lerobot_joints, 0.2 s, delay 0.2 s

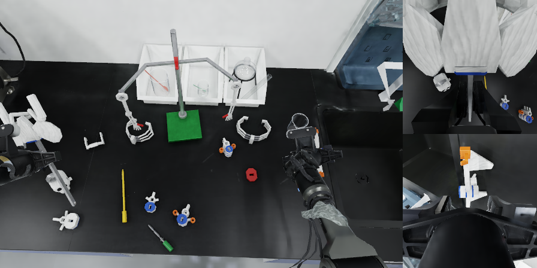R joints 7 122 -89 -52 47 33, 513 -355 85, 47 -52 -72, 5 83 -56, 54. L joints 19 95 -90 -18 61 11, 410 380 240, 57 -9 -82, 15 -97 21, 5. Camera 170 -13 839, 47 2 -88, 4 -100 0
{"right_j1.pos": 6.5, "right_j2.pos": 122.1, "right_j3.pos": -89.3, "right_j4.pos": -51.5, "right_j5.pos": 47.3, "right_j6.pos": 33.5, "right_grip.pos": 55, "left_j1.pos": 19.1, "left_j2.pos": 95.1, "left_j3.pos": -89.8, "left_j4.pos": -18.1, "left_j5.pos": 61.4, "left_j6.pos": 10.8, "left_grip.pos": 5}

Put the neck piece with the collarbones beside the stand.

{"right_j1.pos": 4.4, "right_j2.pos": 126.2, "right_j3.pos": -91.5, "right_j4.pos": -52.7, "right_j5.pos": 45.1, "right_j6.pos": 33.7, "right_grip.pos": 56, "left_j1.pos": 19.1, "left_j2.pos": 95.1, "left_j3.pos": -89.8, "left_j4.pos": -18.1, "left_j5.pos": 61.4, "left_j6.pos": 10.8, "left_grip.pos": 0}
